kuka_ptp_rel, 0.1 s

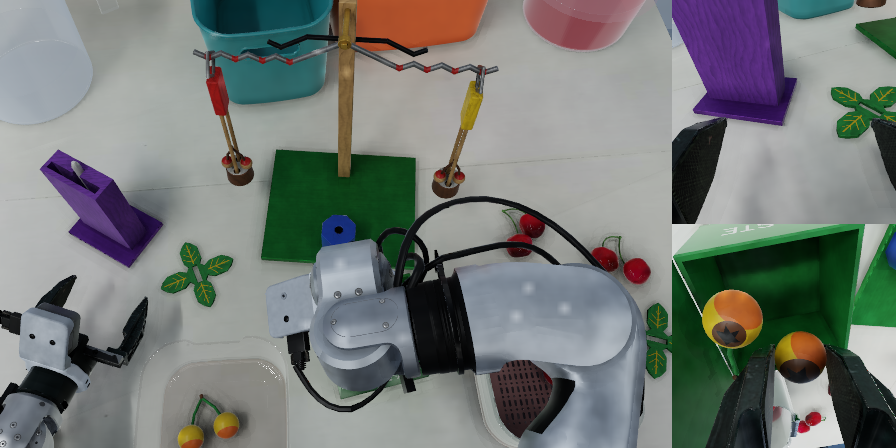R joints -108 -42 85 -24 22 91 69, 265 -89 116, 16 -17 -97, 99 4 15, 27. L joints -3 24 12 -9 -15 15 -27, 332 204 56, 91 -33 -23, -36 -93 -9, 82. Camera 80 -32 682, 45 -4 -89, -9 -100 0

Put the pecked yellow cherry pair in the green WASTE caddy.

R: PTP_REL {A1 0.85, A2 0.39, A3 0.01, A4 0.44, A5 0.02, A6 -0.06, A7 -0.88}
R: GRIP(24.2)
